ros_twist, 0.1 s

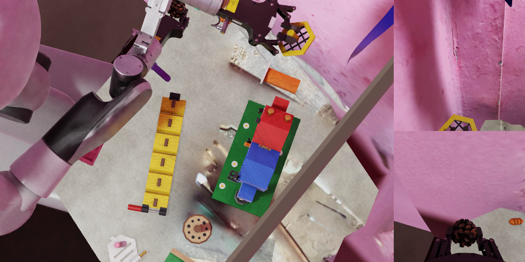R 262 266 46, 12 84 -53, 99 -14 0, 39. L 512 188 318, 97 -8 -22, -8 -100 -2, 13. Camera 459 -202 1343, -5 17 -98, 96 29 0

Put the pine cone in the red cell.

right_twist: {linear: {x: -0.062, y: -0.017, z: 0.016}, angular: {x: 0.03, y: -0.02, z: -0.56}}
right_gripper: {position: 0.000}
left_twist: {linear: {x: 0.000, y: 0.000, z: 0.000}, angular: {x: 0.00, y: 0.00, z: 0.00}}
left_gripper: {position: 0.000}
